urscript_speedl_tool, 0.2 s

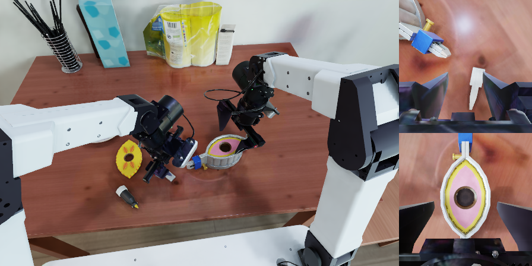R 86 535 373, -31 94 -15, -43 0 90, 87. L -74 570 306, 23 97 2, -49 13 -86, 44. Camera 623, 0 80 60, 100 0 0

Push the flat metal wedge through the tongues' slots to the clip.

speedl(in_tool([0.000, 0.001, -0.002, -0.01, -0.01, 0.00]), a=5) # right
rq_move(0) # right
speedl(in_tool([-0.014, 0.015, -0.004, -0.29, -0.51, 0.43]), a=5) # left
rq_move(128) # left
